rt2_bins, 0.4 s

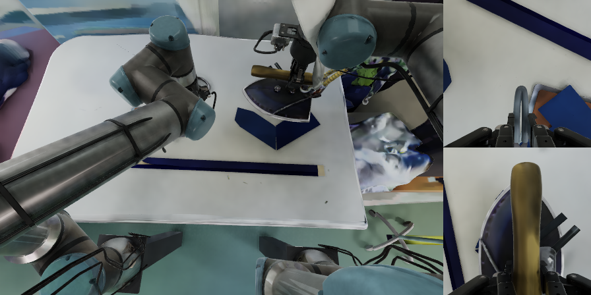R 550 -203 229, 0 -1 -100, 98 -18 0, 34. L 504 103 121, -1 0 -100, -43 90 0, 19. Camera 158 -28 746, 32 3 -95, 6 -100 -2

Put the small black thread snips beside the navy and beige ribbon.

0 128 128 128 128 128 128 254 128 121 110 129 128 127 254
